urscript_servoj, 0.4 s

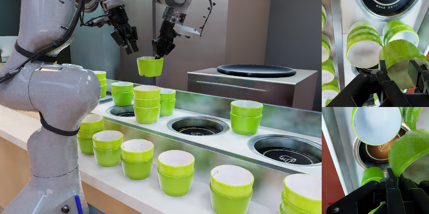R joints 22 12 -19 -94 26 100 -88, 596 -195 234, -10 36 -93, -99 5 13, 6. L joints -19 9 -25 -99 -4 128 43, 501 -136 278, 19 -34 -92, 98 11 16, 40. Camera -308 -920 345, 76 60 -27, 62 -79 0
servoj([0.3899, 0.2145, -0.3229, -1.6340, 0.4534, 1.7431, -1.5438]) # right
rq_move(238) # right
servoj([-0.3361, 0.1520, -0.4289, -1.7206, -0.0704, 2.2384, 0.7524]) # left
rq_move(139) # left

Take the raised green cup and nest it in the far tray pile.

servoj([0.3885, 0.3038, -0.3011, -1.5136, 0.4526, 1.6671, -1.5579]) # right
rq_move(255) # right
servoj([-0.3511, 0.1992, -0.4393, -1.6613, -0.0538, 2.2045, 0.7835]) # left
rq_move(140) # left
